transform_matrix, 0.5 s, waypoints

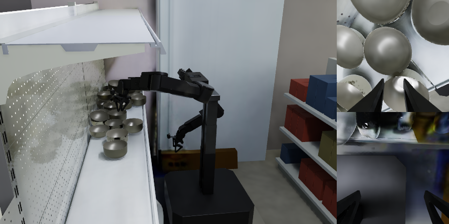R 214 -232 -362, 35 0 -94, 0 -100 1, 99. L 628 156 133, 21 5 -98, -68 -71 -19, 29. Base. Camera 564 2040 795, -12 -93 -34, -99 13 0
right matrix: 0.938 0.004 0.346 0.214 0.005 -1.000 -0.004 -0.232 0.346 0.006 -0.938 -0.362; gripper: 0.099
left matrix: 0.702 -0.679 0.213 0.628 -0.703 -0.710 0.053 0.156 0.115 -0.187 -0.976 0.133; gripper: 0.029
base: 0.000 0.000 0.000

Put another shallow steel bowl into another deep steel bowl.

right matrix: 0.938 0.004 0.347 0.214 0.006 -1.000 -0.005 -0.232 0.347 0.007 -0.938 -0.362
left matrix: 0.701 -0.683 0.206 0.629 -0.706 -0.706 0.062 0.115 0.103 -0.188 -0.977 0.110; gripper: 0.030
